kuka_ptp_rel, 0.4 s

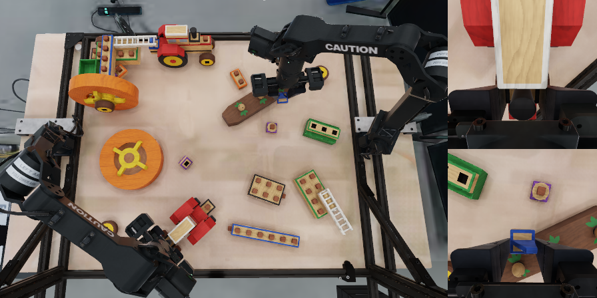R joints -29 104 73 -66 -6 55, 129 -193 80, -15 -5 -99, -10 99 -4, 31. L joints -40 127 108 -70 0 97, -282 130 76, 0 0 -100, -74 -67 0, 31. Camera -172 -22 805, 20 0 -98, -1 -100 0

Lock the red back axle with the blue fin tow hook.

R: PTP_REL {A1 9.65, A2 5.74, A3 10.30, A4 -0.18, A5 0.08, A6 20.56}
R: GRIP(0.0)
L: GRIP(0.0)
